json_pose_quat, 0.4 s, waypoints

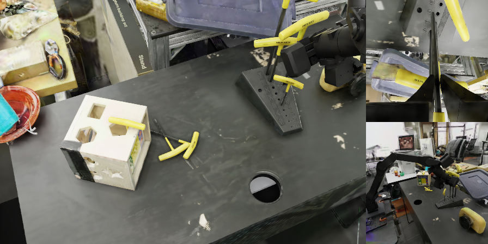R 524 -225 188, 67 7 -74, -12 99 -1, 5. Camera 95 264 783, 51 -24 -83, -42 -91 0
{"arm": {"position": [0.524, -0.225, 0.188], "rotation": [0.361, -0.056, 0.931, 0.018], "gripper": 0.005}}

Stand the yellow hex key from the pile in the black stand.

{"arm": {"position": [0.528, -0.224, 0.187], "rotation": [0.363, -0.052, 0.930, 0.019], "gripper": 0.000}}
